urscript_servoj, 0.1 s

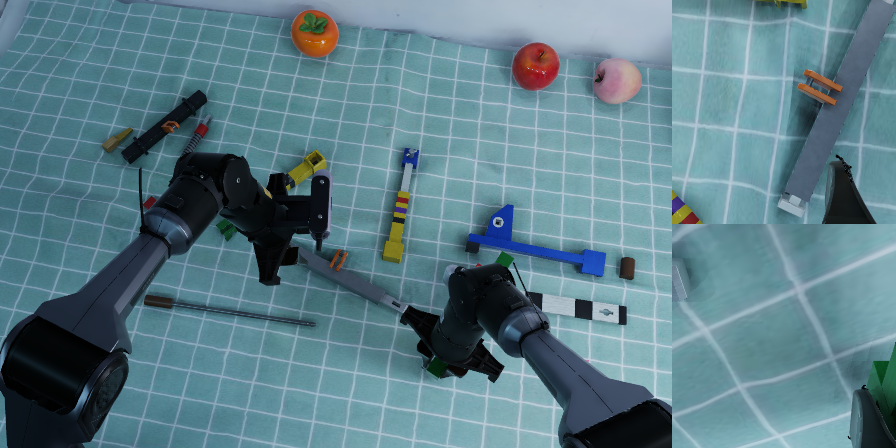R joints 31 108 -65 11 57 49, 251 -103 37, -17 8 -98, -44 -90 1, 20. L joints -16 104 -81 -24 61 77, 358 109 132, 11 -38 -92, -99 -9 -8, 39. Camera -5 3 1022, 41 6 -91, 15 -99 0
servoj([0.5414, 1.8893, -1.1347, 0.1919, 0.9887, 0.8585]) # right
rq_move(204) # right
servoj([-0.2763, 1.8169, -1.4110, -0.4136, 1.0624, 1.3406]) # left
rq_move(156) # left

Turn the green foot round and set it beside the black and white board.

servoj([0.4830, 1.8228, -1.0864, 0.1086, 1.0963, 0.4816]) # right
rq_move(255) # right
servoj([-0.3401, 2.0693, -1.5945, -0.4827, 1.1576, 1.6195]) # left
rq_move(154) # left
